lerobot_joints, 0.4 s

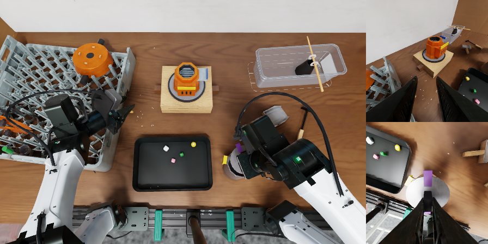R joints 32 63 53 -70 0 9, 170 -150 147, 16 10 -98, 38 -93 -3, 14. L joints 16 72 38 -6 55 35, 334 207 188, 66 -65 -37, -71 -70 -3, 34. Camera 64 35 789, 33 1 -94, 1 -100 0
{"right_j1.pos": 32.3, "right_j2.pos": 63.1, "right_j3.pos": 53.5, "right_j4.pos": -69.7, "right_j5.pos": -0.1, "right_j6.pos": 8.9, "right_grip.pos": 16, "left_j1.pos": 16.0, "left_j2.pos": 71.5, "left_j3.pos": 38.3, "left_j4.pos": -6.0, "left_j5.pos": 55.1, "left_j6.pos": 35.4, "left_grip.pos": 37}

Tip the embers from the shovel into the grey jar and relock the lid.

{"right_j1.pos": 33.2, "right_j2.pos": 67.6, "right_j3.pos": 53.4, "right_j4.pos": -69.8, "right_j5.pos": -0.1, "right_j6.pos": 9.3, "right_grip.pos": 0, "left_j1.pos": 15.8, "left_j2.pos": 72.7, "left_j3.pos": 37.6, "left_j4.pos": -6.7, "left_j5.pos": 56.6, "left_j6.pos": 36.0, "left_grip.pos": 39}
